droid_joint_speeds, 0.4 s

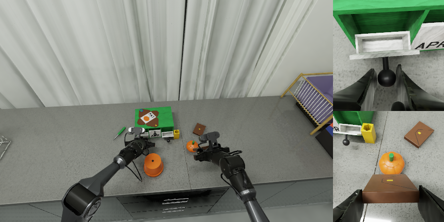R joints 7 63 -59 6 46 -2, 311 -223 175, 68 17 -71, 20 -98 -4, 58. L joints -34 107 -79 35 32 -56, 448 75 52, 68 -7 -73, -11 -99 0, 19. Camera -50 -27 854, 66 -4 -75, -7 -100 0

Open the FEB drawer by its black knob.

[0.00, 0.00, 0.00, 0.00, 0.00, 0.00, 0.49, -0.02, -0.01, 0.10, 0.10, -0.06, -0.13, 0.87]
